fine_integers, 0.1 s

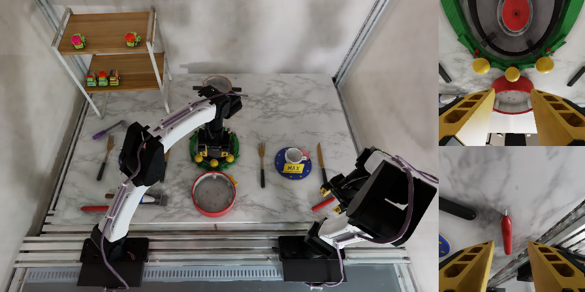R 145 -397 34, -12 19 -97, -90 -44 3, 47. L 297 -2 98, -16 -1 -99, -3 -100 1, 49. Camera -109 -6 850, 50 -1 -86, -1 -100 1
14478,-39750,3404,-25742,16030,3120,4652,29711,-169,9786,31234,-406,-2559,4893

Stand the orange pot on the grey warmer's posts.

15407,-40369,1682,-25847,16054,2261,4768,29709,-168,9784,31222,-428,-2542,4978
